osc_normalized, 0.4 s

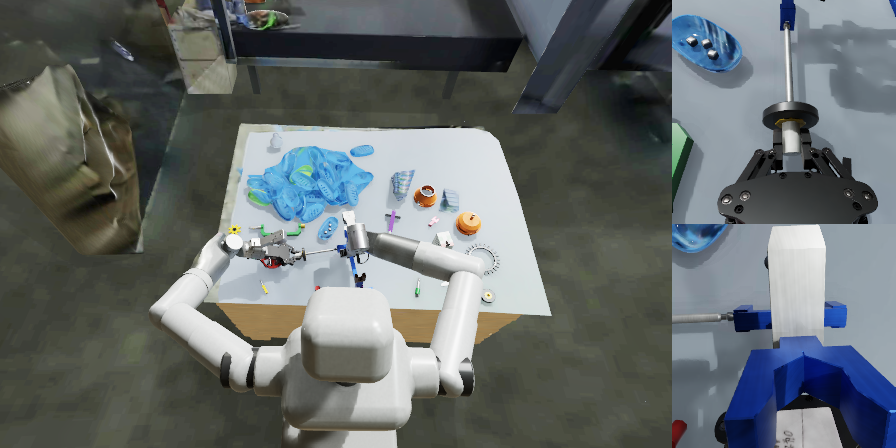R 460 -26 52, 26 5 -96, 21 -98 1, 14. L 461 176 33, 17 -83 -53, -98 -21 1, 16. Camera -122 19 1243, 51 1 -86, 3 -100 1

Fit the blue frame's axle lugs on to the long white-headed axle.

[0.005, 0.002, 0.006, -0.004, 0.001, 0.001, 1.00, 0.015, -0.061, -0.001, 0.000, 0.000, 0.000, 1.00]
